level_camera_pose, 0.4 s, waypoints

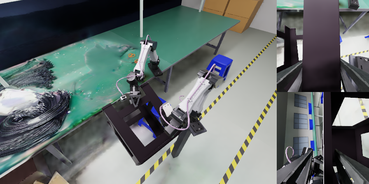R -29 724 549, 6 31 -95, -13 94 30, 51. L 167 779 513, -28 70 65, 86 -13 50, 71. Camera 895, -1 73 69, 100 1 0
R493681387506531405487594530051 L542695378472570565586487550071

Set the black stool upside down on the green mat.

R493682387506531405488595530000 L542695378472570566585487550031
